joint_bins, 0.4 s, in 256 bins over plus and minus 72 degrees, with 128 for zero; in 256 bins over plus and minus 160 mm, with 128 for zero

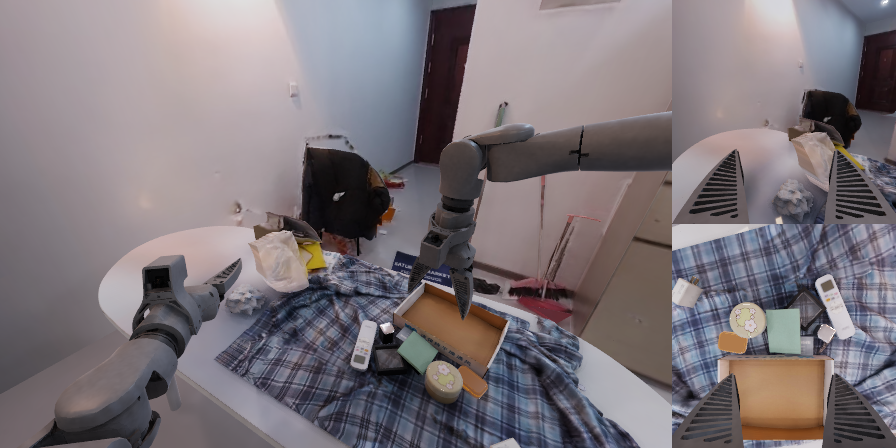R joints 39 -53 -117 -103 8 1 77, 357 -210 153, 0 0 -100, 69 73 0, 119. L joints 106 -3 -6 -159 -2 44 3, 360 300 255, 97 15 -17, 15 -99 0, 119. Base. Camera -123 25 605, 89 0 -46, -1 -100 -1

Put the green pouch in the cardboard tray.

123 120 127 128 128 138 117 176 128 128 128 128 128 128 128 252 128 128 128
